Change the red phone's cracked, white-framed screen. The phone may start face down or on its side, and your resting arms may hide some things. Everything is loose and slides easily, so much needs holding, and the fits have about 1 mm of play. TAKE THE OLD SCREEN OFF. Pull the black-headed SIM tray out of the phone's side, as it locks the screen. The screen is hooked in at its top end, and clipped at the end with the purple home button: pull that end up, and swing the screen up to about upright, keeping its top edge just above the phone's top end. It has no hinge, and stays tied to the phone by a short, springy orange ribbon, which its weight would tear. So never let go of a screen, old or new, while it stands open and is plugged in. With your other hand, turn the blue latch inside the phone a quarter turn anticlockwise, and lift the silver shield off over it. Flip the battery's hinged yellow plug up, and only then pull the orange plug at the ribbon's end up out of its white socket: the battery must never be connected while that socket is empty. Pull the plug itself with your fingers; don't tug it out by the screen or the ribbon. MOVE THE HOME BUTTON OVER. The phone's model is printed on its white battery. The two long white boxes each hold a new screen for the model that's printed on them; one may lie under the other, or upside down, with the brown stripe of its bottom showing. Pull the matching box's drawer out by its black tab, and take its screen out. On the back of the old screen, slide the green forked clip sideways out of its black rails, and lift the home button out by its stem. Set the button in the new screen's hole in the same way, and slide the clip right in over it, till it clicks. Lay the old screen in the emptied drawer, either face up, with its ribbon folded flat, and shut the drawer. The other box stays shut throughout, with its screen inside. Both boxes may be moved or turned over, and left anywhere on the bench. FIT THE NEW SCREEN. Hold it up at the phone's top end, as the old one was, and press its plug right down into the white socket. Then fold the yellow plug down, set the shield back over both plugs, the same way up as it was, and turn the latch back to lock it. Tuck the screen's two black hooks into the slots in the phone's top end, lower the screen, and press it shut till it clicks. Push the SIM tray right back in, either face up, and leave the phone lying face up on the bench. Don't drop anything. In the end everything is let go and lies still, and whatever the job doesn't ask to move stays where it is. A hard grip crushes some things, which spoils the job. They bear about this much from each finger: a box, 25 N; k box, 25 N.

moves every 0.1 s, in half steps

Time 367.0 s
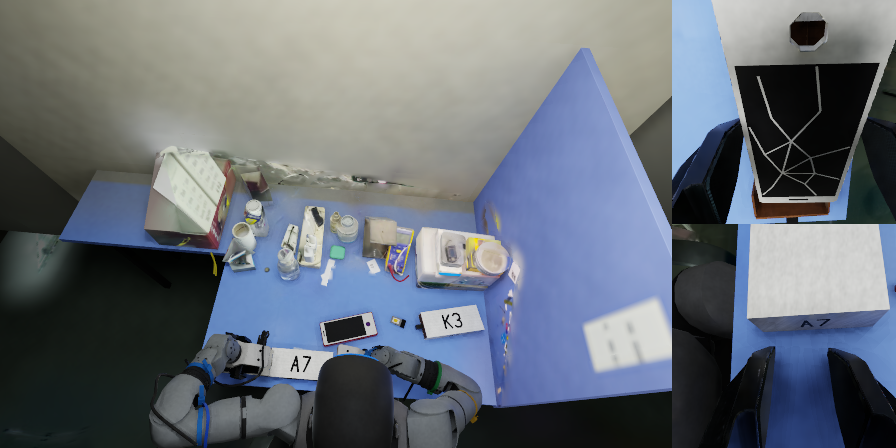C560 R503754278433574495512517598029e572713263 L444746284515599496488498401064e430672251

L505500512
L502504504
L500508500500500504490
L500510498
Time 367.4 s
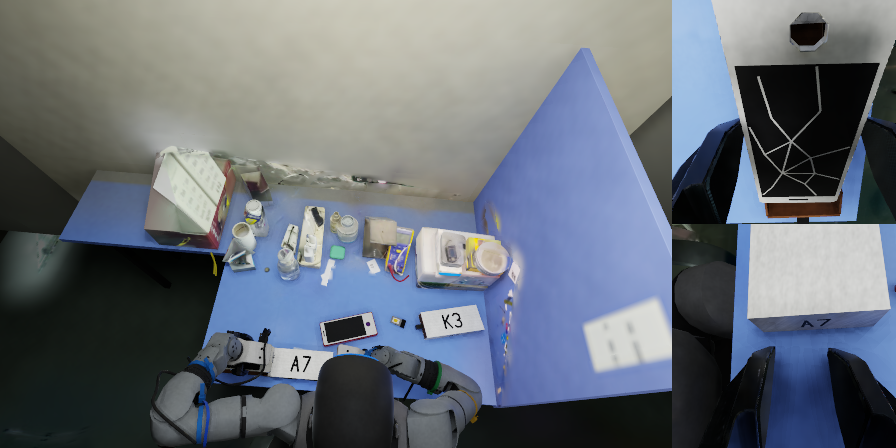C560 R503754278433574495512517598029e572713263 L444747286514599498488500401064e430672252

L498510496
L500510494498502504490
L500508496
L500504496
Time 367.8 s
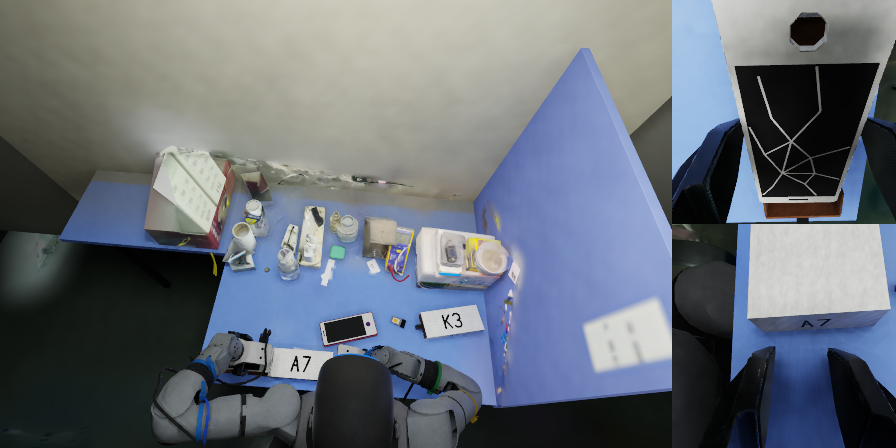C560 R503754278433574495512517598029e572713263 L443748286512599498488500401064e430672253

L504502494
L504502494
L502502494
hold
